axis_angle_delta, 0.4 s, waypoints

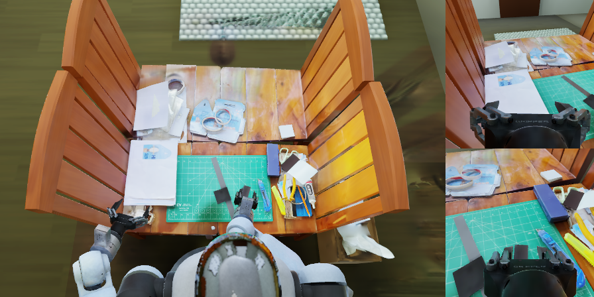R 378 -92 40, 67 -17 -73, -26 -97 -1, 47. L 295 333 204, 78 -22 -59, -27 -96 1, 103. Camera 40 24 1360, 37 -1 -93, -1 -100 0

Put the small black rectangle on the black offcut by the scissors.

right position: -0.2 0.5 -1.6; rotation: -0.04 0.48 -0.88 3.3; gripper: 4.6
